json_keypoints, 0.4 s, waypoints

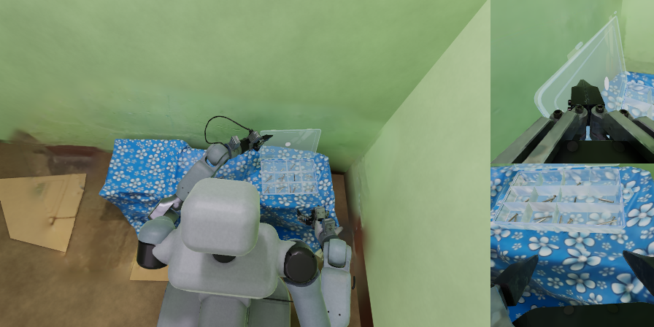R 300 -335 120, 78 20 -59, 26 -97 2, 101. L 597 -135 254, 57 -80 -18, -82 -55 -13, 0. Camera -127 -49 1235, 49 2 -87, 9 -100 3
{"right": {"points": [206.3, -359.4, 190.4, 284.4, -276.6, 118.7, 316.0, -393.8, 120.7]}, "left": {"points": [529.0, -38.9, 274.6, 588.9, -141.0, 252.2, 605.3, -129.9, 254.8]}}

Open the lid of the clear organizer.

{"left": {"points": [562.8, -35.8, 249.6, 622.9, -137.4, 226.0, 639.4, -126.3, 228.6]}}
